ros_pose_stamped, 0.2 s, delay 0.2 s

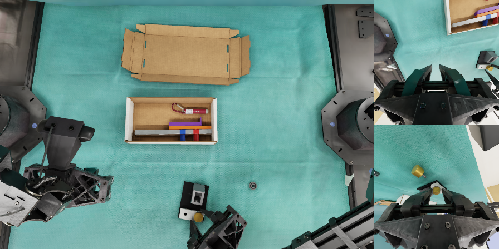R -235 -36 29, 37 34 -86, -72 70 -3, 31. L -134 215 124, 17 -2 -99, -15 -99 0, 21. Camera -130 9 684, 20 -2 -98, 1 -100 2
right_pose: {position: {x: -0.2350, y: -0.0358, z: 0.0287}, orientation: {x: -0.378, y: 0.888, z: 0.089, w: 0.245}}
right_gripper: {position: 0.0309}
left_pose: {position: {x: -0.1336, y: 0.2150, z: 0.1244}, orientation: {x: 0.994, y: -0.075, z: 0.086, w: 0.004}}
left_gripper: {position: 0.0209}

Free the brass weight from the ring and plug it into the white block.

right_pose: {position: {x: -0.2372, y: -0.0392, z: 0.0465}, orientation: {x: -0.374, y: 0.891, z: 0.090, w: 0.241}}
right_gripper: {position: 0.0317}
left_pose: {position: {x: -0.1335, y: 0.2152, z: 0.1242}, orientation: {x: 0.993, y: -0.075, z: 0.086, w: 0.004}}
left_gripper: {position: 0.0202}
